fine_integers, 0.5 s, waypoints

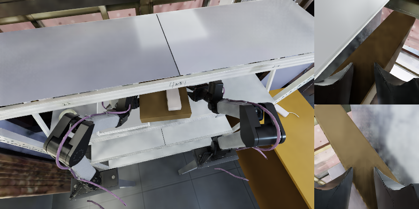R 366 -268 101, 83 19 -52, -54 2 -84, 33. L 397 37 84, 80 -21 -56, 56 -3 83, 32. Camera -75 22 813, 47 -11 -88, -22 -98 0
36633,-26835,10117,-16278,14886,-6978,3331,39665,3744,8448,16971,14691,6764,3236

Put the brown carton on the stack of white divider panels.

37142,-8807,13575,-16173,13312,-5097,3320,38510,10356,13029,17054,13202,5409,3248
